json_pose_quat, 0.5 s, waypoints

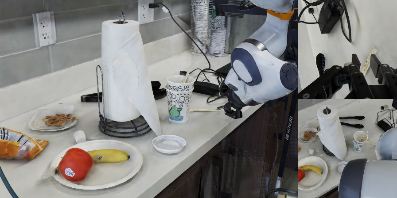R 317 -520 36, 59 -62 -52, -37 37 -85, 28. Camera 113 639 499, 35 -87 -36, -93 -37 0
{"arm": {"position": [0.317, -0.520, 0.036], "rotation": [0.181, -0.329, 0.808, -0.455], "gripper": 0.028}}

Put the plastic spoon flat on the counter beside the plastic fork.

{"arm": {"position": [0.306, -0.478, 0.104], "rotation": [0.162, -0.414, 0.764, -0.468]}}
